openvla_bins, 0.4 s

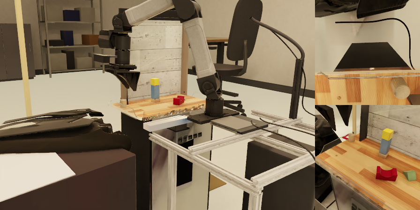R -104 -72 1189, -6 98 21, -55 -21 81, 55. Camera 324, 1 -97 -25

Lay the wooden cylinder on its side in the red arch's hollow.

100 133 156 142 134 106 188
